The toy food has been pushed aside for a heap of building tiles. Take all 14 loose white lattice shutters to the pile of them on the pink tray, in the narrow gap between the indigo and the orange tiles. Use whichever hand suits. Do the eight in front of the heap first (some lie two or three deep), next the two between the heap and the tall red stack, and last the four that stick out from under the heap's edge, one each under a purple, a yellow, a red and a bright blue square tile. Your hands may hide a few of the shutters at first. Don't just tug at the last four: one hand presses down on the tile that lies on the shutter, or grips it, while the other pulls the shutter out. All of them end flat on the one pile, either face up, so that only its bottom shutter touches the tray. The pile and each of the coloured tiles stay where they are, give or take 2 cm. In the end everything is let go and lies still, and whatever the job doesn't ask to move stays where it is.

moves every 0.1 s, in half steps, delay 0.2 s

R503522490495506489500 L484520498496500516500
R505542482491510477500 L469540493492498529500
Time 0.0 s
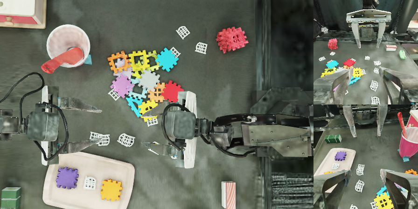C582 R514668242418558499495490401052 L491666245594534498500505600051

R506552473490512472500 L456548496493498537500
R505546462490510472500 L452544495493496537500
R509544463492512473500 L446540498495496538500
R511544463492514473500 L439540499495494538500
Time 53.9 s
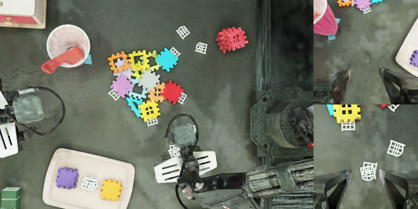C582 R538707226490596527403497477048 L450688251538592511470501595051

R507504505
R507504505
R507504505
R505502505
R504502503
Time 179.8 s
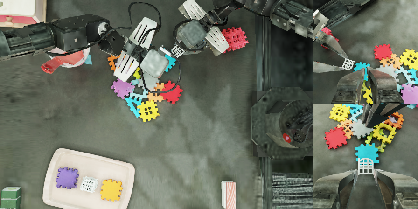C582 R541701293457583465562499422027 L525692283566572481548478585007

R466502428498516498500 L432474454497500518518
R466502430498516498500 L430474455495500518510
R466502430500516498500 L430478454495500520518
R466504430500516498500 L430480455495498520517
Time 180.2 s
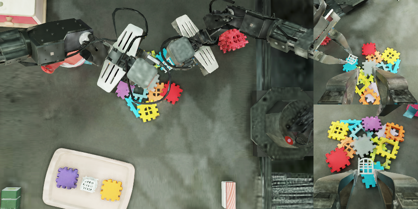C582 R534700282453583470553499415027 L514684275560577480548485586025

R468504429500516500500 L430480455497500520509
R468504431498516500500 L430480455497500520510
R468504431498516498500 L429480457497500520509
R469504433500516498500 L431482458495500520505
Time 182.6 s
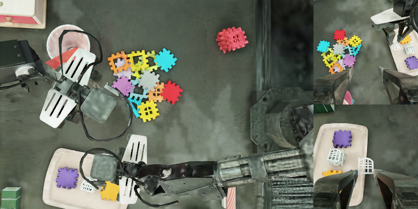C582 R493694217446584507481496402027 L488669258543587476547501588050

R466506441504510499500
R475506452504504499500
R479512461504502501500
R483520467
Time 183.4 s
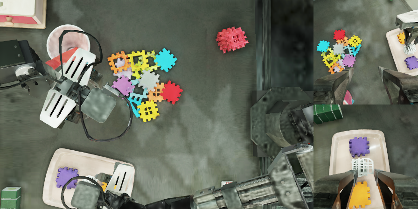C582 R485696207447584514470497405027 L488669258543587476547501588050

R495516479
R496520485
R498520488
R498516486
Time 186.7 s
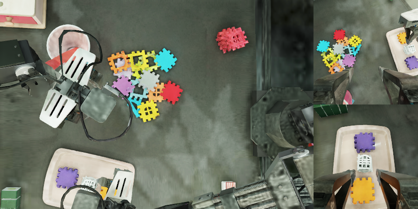C582 R490694206450586512476499403036 L488669258543587476547501588050

R562456558497496493500
R565458556497494492500
R567460554497494492508
R567462556497496492508
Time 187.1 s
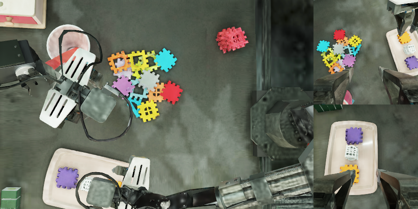C582 R501686214454588508481499402037 L488669258543587476547501588050

R569466552497494492505
R569468552497494492505
R569468554497494492505
R569468554497496492500
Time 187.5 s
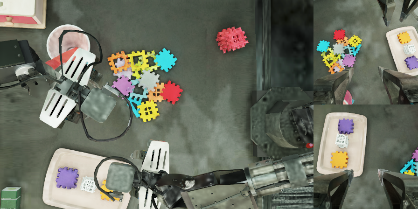C582 R511680221457590506486499401045 L488669258543587476547501588050

R569470552497496490505
R569472552497496490500
R570474550497494490500
R570474550495494489500
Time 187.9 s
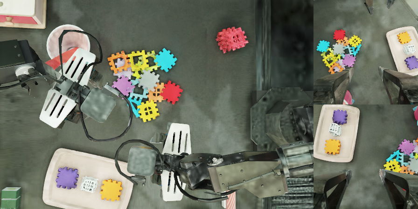C582 R522674230461592503491500400051 L488669258543587476547501588050

R566478548495496489500
R558482543497496490500
R548490533497496492500
R541492526497498493500
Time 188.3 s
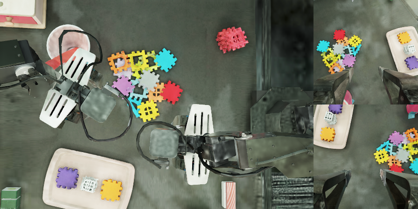C582 R532668238465594500496499400051 L488669258543587476547501588050

R535496523499500494500
R530498518
R526500516
R522504513499498496500
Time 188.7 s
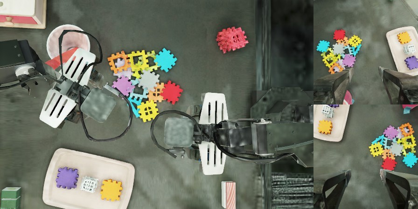C582 R538665242467594500497499400051 L488669258543587476547501588050

R520506513497500493500
R518506513497500493500
R518506513
R517504510
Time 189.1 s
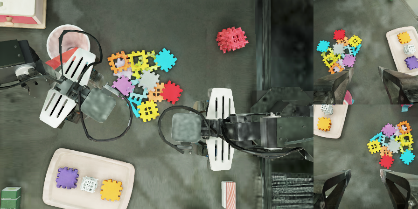C582 R541664244468595499498498400051 L488669258543587476547501588050

R513508508
R510510503
R508510503
R506512503
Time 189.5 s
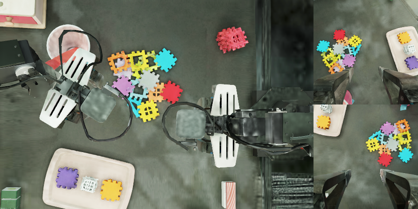C582 R542663245468595499498498400051 L488669258543587476547501588050

R506512503
R506512503
R504510503
R502506500
R500506500
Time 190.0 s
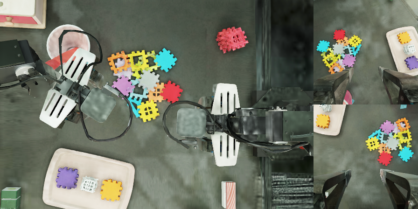C582 R543663245469595499498498400051 L488669258543587476547501588050

hold
hold
hold
hold
hold
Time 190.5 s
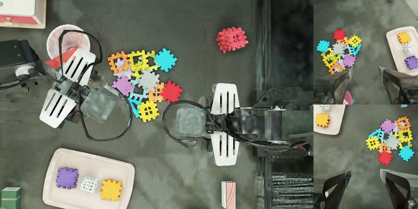C582 R543664245470595498498498400051 L488669258543587476547501588050

hold
hold
hold
hold
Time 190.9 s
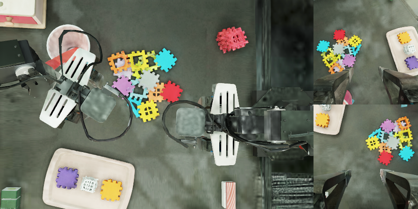C582 R543664245470595498498498400051 L488669258543587476547501588050

hold
hold
hold
hold
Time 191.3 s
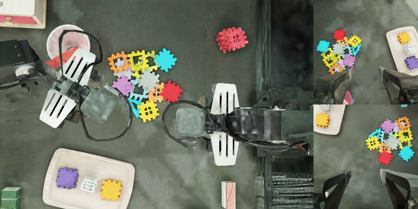C582 R543664245470595498498498400051 L488669258543587476547501588050

hold
hold
hold
hold
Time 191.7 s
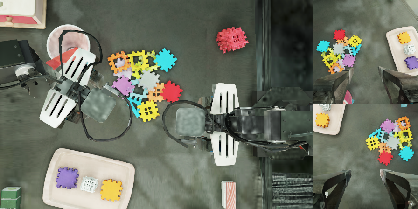C582 R543664245470595498498498400051 L488669258543587476547501588050

done
